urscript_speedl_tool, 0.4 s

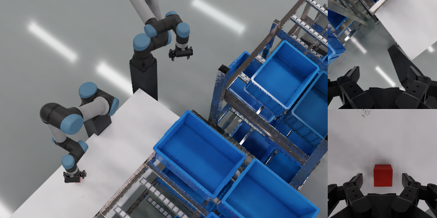R -568 2529 938, 0 100 1, -100 0 -9, 72. L 102 2043 1539, -3 100 2, -99 -2 -17, 85. Camera 2572, 0 87 50, 100 0 0

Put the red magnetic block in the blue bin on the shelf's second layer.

speedl(in_tool([0.001, -0.001, 0.046, 0.00, 0.00, 0.00]), a=5) # right
rq_move(158) # right
speedl(in_tool([0.000, 0.000, 0.000, 0.00, 0.00, 0.00]), a=5) # left
rq_move(0) # left
